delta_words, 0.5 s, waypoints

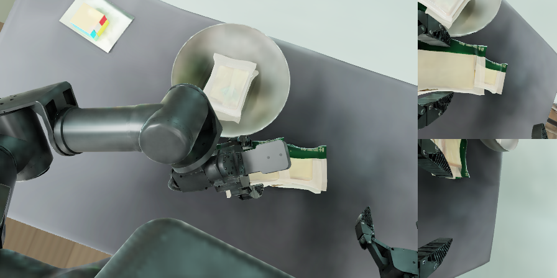R 389 764 -32, 16 60 78, 98 -1 -19, 105. L 99 778 62, 46 88 10, 20 0 -98, 77. Camera 947, 0 99 16, 100 0 0

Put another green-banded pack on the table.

R right 0 tipaway 0 L right 20 down 100 near 101 cw 16 close 2
